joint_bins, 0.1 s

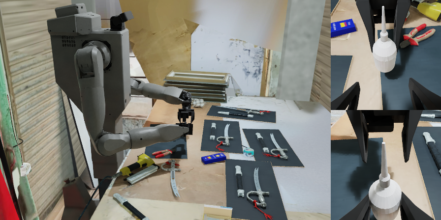R joints -9 -19 33 93 -2 -12 59, 466 91 120, 1 93 -37, 100 -1 -1, 35. L joints 3 41 -19 -96 11 5 71, 468 165 129, 1 -87 -50, -100 -1 0, 63. Camera 540 -1752 914, -10 93 -34, 99 11 0

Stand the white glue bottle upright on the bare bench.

128 128 128 128 128 128 128 0 128 128 128 128 128 128 128 181
